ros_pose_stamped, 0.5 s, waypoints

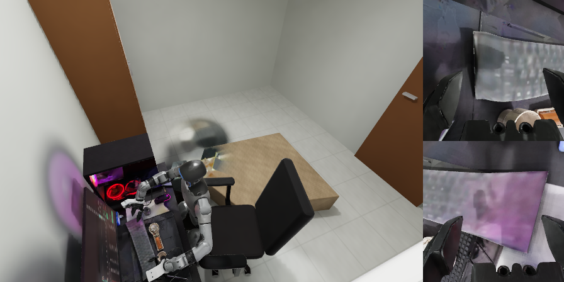R 391 -108 63, 48 49 -73, 32 -87 -37, 83. L 351 238 67, 69 -33 -64, 6 -86 50, 84. Camera 188 689 1372, -29 -67 -69, -92 40 0
right_pose: {position: {x: 0.3915, y: -0.1084, z: 0.0632}, orientation: {x: -0.925, y: -0.099, z: -0.285, w: 0.232}}
right_gripper: {position: 0.0834}
left_pose: {position: {x: 0.3512, y: 0.2379, z: 0.0668}, orientation: {x: 0.898, y: 0.125, z: 0.354, w: 0.230}}
left_gripper: {position: 0.0836}

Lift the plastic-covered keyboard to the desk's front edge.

right_pose: {position: {x: 0.3918, y: -0.1084, z: 0.0633}, orientation: {x: -0.924, y: -0.099, z: -0.285, w: 0.232}}
right_gripper: {position: 0.0840}
left_pose: {position: {x: 0.3536, y: 0.2318, z: 0.0705}, orientation: {x: 0.895, y: 0.119, z: 0.359, w: 0.237}}
left_gripper: {position: 0.0840}
